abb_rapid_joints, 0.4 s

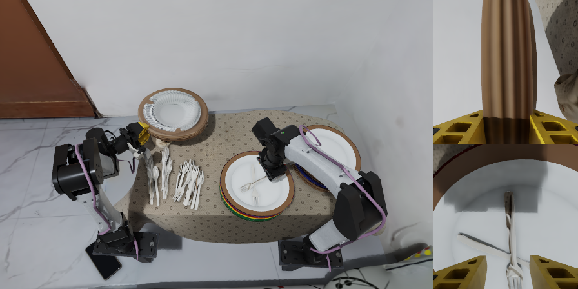R joints 33 91 70 -65 4 95, 249 -159 125, 10 -2 -100, -87 -48 -7, 34. L joints 20 104 30 63 66 99, 381 288 138, 69 -72 -8, -7 4 -100, 29. Camera -159 19 965, 51 1 -86, 5 -100 2
T_ROB_R: MoveAbsJ [33.5,90.6,70.2,-65.5,4.0,94.7], vmax, fine, tool0;
T_ROB_R: g_MoveTo 33.8;
T_ROB_L: MoveAbsJ [19.7,104.2,30.3,62.7,65.6,99.2], vmax, fine, tool0;
T_ROB_L: g_MoveTo 29.3;

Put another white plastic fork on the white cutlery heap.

T_ROB_R: MoveAbsJ [35.5,94.0,73.8,-69.4,3.3,94.3], vmax, fine, tool0;
T_ROB_R: g_MoveTo 33.5;
T_ROB_L: g_MoveTo 0.0;
